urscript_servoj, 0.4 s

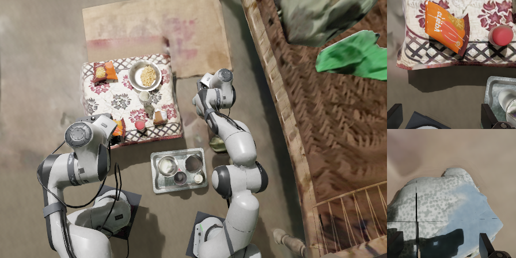R joints 12 59 8 -67 -9 124 -94, 720 -51 117, -2 0 -100, 91 42 -2, 88. L joints 31 -50 -15 -157 -12 107 -5, 287 345 401, -1 0 -100, 48 -88 0, 88. Camera 289 115 1386, 17 -10 -98, 28 -95 15
servoj([0.2044, 1.0224, 0.1464, -1.1731, -0.1524, 2.1647, -1.6474]) # right
rq_move(2) # right
servoj([0.5360, -0.8696, -0.2614, -2.7403, -0.2052, 1.8730, -0.0846]) # left
rq_move(0) # left

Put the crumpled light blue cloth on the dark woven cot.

servoj([0.2044, 1.0996, 0.1455, -1.1074, -0.1616, 2.1915, -1.6822]) # right
rq_move(0) # right
